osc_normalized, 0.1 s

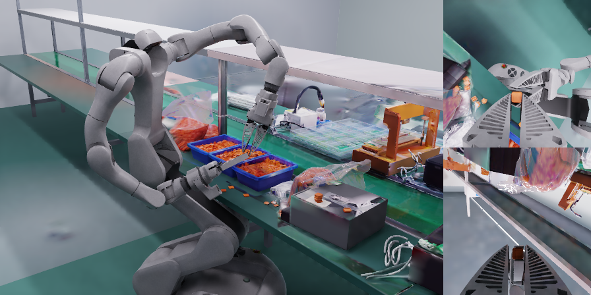R 422 -57 219, 83 29 47, -19 95 -26, 31. L 429 -45 239, -26 -27 -93, -95 -10 30, 20. Camera 908 -1672 869, -32 88 -34, 94 34 0

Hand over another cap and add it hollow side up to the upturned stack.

[0.004, 0.002, 0.003, 0.000, 0.000, 0.000, 0.47, 0.000, 0.000, 0.000, 0.000, 0.000, 0.000, 0.71]
